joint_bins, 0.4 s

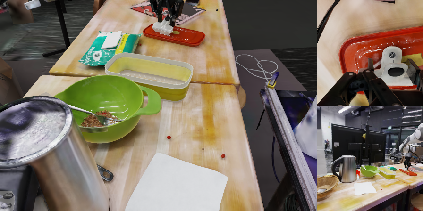R joints -10 21 -33 -103 13 119 -106, 487 -400 40, -1 0 -100, -85 52 1, 54. Camera 456 563 439, 5 -76 -65, -100 -6 0

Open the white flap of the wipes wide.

128 128 128 128 128 128 128 157
